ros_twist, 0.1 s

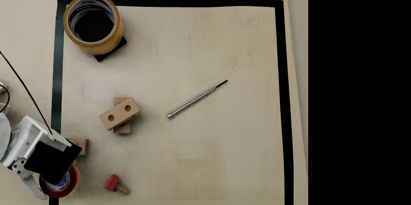R 147 -106 69, 58 -39 -71, 52 85 -4, 54. Camera 286 -73 549, -1 14 -99, 100 1 -1

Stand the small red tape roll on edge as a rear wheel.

twist: {linear: {x: 0.105, y: -0.008, z: -0.011}, angular: {x: -0.27, y: 0.15, z: 0.59}}
gripper: {position: 0.013}
